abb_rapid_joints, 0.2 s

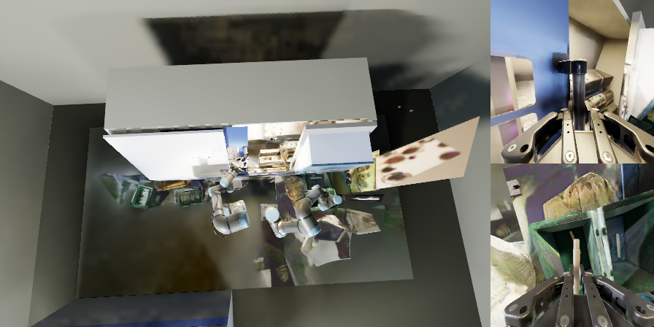R joints -151 -114 -113 -43 89 -145, 142 -763 243, 0 0 -100, 99 -11 0, 14. L joints -71 -81 -145 17 37 11, 487 22 553, 76 -59 -27, -55 -80 22, 28. Camera 162 34 2226, 16 0 -99, 2 -100 0
T_ROB_R: MoveAbsJ [-151.1,-114.0,-112.5,-42.8,89.0,-145.3], vmax, fine, tool0;
T_ROB_R: g_MoveTo 13.8;
T_ROB_L: MoveAbsJ [-70.6,-81.3,-145.0,16.6,36.9,11.0], vmax, fine, tool0;
T_ROB_L: g_MoveTo 27.6;

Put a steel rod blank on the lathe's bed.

T_ROB_R: MoveAbsJ [-144.5,-106.5,-123.7,-38.9,89.3,-140.7], vmax, fine, tool0;
T_ROB_R: g_MoveTo 0.0;
T_ROB_L: g_MoveTo 27.3;
